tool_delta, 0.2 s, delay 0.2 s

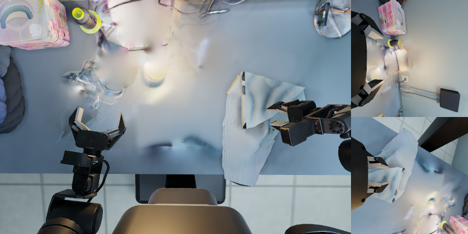R 287 717 -87, -43 90 -7, -29 -6 96, 41. L -217 641 -50, 15 28 95, 99 0 -15, 107. Camera 850, -2 99 -13, 100 2 0

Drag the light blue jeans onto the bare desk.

R502480524510497487489
